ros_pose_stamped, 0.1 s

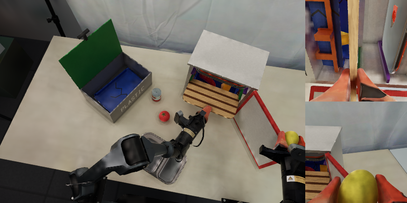R 217 -327 358, 94 -16 -29, -16 -99 2, 41. L 373 -131 130, 87 -49 -4, 4 -1 100, 7. Camera -19 33 970, 42 7 -90, 17 -99 0
right_pose: {position: {x: 0.2169, y: -0.3271, z: 0.3576}, orientation: {x: 0.802, y: -0.060, z: 0.591, w: 0.056}}
right_gripper: {position: 0.0413}
left_pose: {position: {x: 0.3733, y: -0.1313, z: 0.1303}, orientation: {x: 0.621, y: 0.367, z: 0.346, w: 0.600}}
left_gripper: {position: 0.0069}

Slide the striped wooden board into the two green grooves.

right_pose: {position: {x: 0.2168, y: -0.3272, z: 0.3577}, orientation: {x: 0.802, y: -0.060, z: 0.591, w: 0.056}}
right_gripper: {position: 0.0363}
left_pose: {position: {x: 0.3967, y: -0.1371, z: 0.1293}, orientation: {x: 0.621, y: 0.363, z: 0.346, w: 0.603}}
left_gripper: {position: 0.0000}
